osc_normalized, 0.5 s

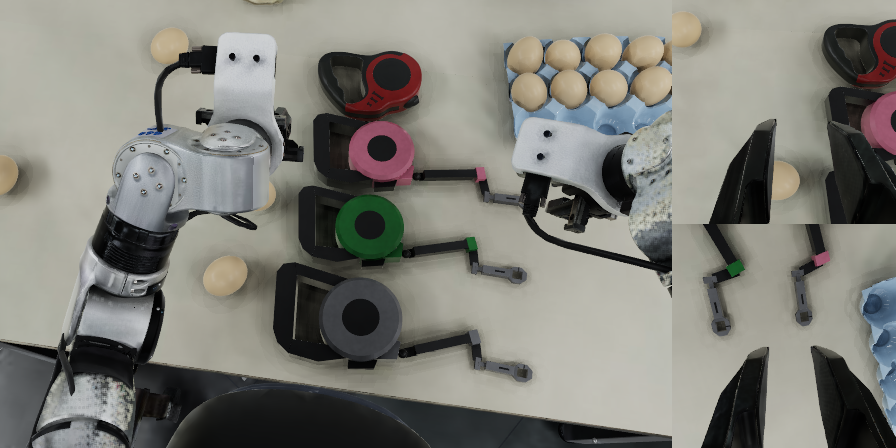R 356 -185 117, 19 24 -95, 97 -18 15, 24. L 392 110 140, 71 5 -70, 6 -100 -1, 30. Camera 92 -5 685, 34 5 -94, 15 -99 0

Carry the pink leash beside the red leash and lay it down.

[0.002, -0.001, 0.003, -0.001, -0.008, 0.001, 0.38, -0.002, 0.000, -0.002, 0.007, -0.001, 0.006, 0.28]
